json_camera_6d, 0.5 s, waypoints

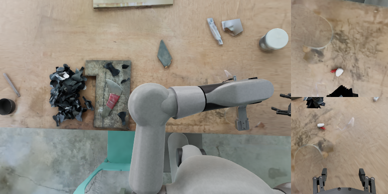R 649 27 671, -53 -35 77, 57 -82 2, 69. L 394 -24 706, 21 0 98, -96 19 21, 49. Camera 855, -8 -4 -100
{"right": {"position": [0.649, 0.027, 0.671], "rotation": [-0.630, -0.450, -0.633, 0.570, -0.822, 0.017], "gripper": 0.069}, "left": {"position": [0.394, -0.024, 0.706], "rotation": [0.187, 0.982, -0.036, -0.960, 0.190, 0.208], "gripper": 0.049}}

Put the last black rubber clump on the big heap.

{"right": {"position": [0.649, 0.027, 0.671], "rotation": [-0.630, -0.450, -0.633, 0.570, -0.821, 0.016], "gripper": 0.069}, "left": {"position": [0.282, -0.187, 0.698], "rotation": [0.345, 0.933, 0.103, -0.905, 0.302, 0.299], "gripper": 0.042}}
